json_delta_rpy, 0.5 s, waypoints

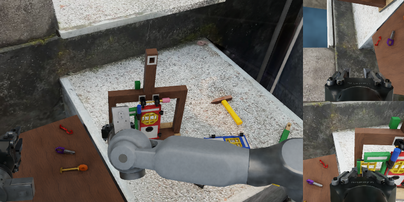R 666 19 129, 80 11 -59, 16 -99 2, 12. L 578 270 185, 94 0 -34, -34 0 -94, 36. Camera 2 3 869, 71 -10 -69, -7 -100 7

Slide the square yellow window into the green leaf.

{"right": {"position": {"x": 1.1, "y": -11.1, "z": -0.1}, "rotation": {"roll": -0.4, "pitch": 0.1, "yaw": 0.5}, "grip": 0.00}, "left": {"position": {"x": 0.3, "y": 0.2, "z": 0.2}, "rotation": {"roll": 0.0, "pitch": -0.1, "yaw": 0.0}}}
